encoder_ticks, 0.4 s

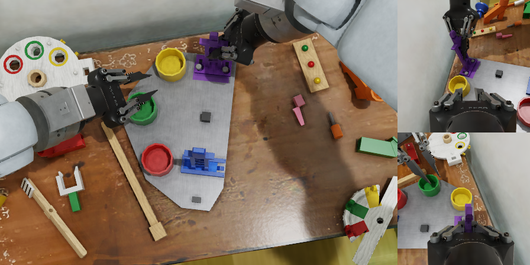R joints 25 71 -92 54 64 -14 -47, 635 -12 75, 8 50 -86, 99 -12 2, 10. L joints 140 45 -71 -97 -68 3 5, 571 93 99, 46 -55 -70, -89 -34 -31, 25. Camera 308 -7 864, 23 2 -97, 0 -100 -2
2334,2856,999,2668,2781,1888,1519,10,3646,2565,1239,941,1269,2083,2106,25

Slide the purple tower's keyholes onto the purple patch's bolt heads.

2337,2850,1000,2687,2782,1884,1526,0,3646,2565,1239,941,1269,2083,2106,26
